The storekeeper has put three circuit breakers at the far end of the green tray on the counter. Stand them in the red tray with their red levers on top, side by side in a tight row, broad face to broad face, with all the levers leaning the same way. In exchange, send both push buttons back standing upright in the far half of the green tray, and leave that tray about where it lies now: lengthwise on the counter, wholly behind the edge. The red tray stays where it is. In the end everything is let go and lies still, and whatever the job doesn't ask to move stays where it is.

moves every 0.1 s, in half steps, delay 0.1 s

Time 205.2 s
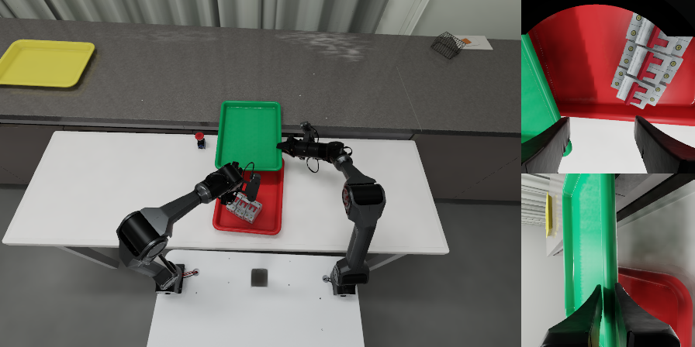C561 R519723406418543538547588500011 L476719362500592538475537411067

L511468528512498486500
L512470523512500489500
L513470522512500489500
L511470520512502489500
L511470520511502491500
L511470520511502491500
L511472520511502491500
L511472520511502491500
L511472520511502491500
L511472520512502492500
L510472522512502492500
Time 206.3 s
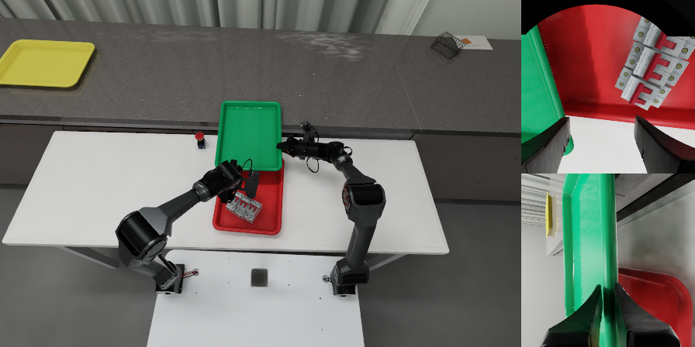C561 R519723406418543538547588500011 L476718363502592539479539410067

L508476518509502492500
L505478515508502494500
L505478515508502494500
L508478515508502494500
L510480513508502494500
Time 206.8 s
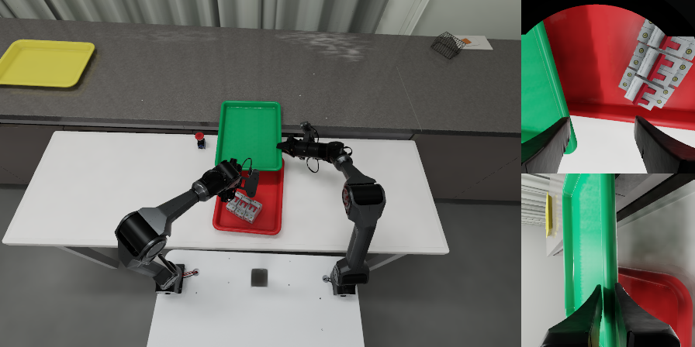C561 R519723406418543538547588500011 L476718364503592540479540411067

L510480513508502494500
L508480512507502495500
L508480512508502497500
L508480512508502497500
L505482512507502495500
L505482512507502495500
L505482512507502495500
L506482511507502495500
L506482511507502495500
L506482511507502495500
L507482514508502497500
L505482512508502497500
L506484511507502495500
L504486511507502495500
L505486510505502497500
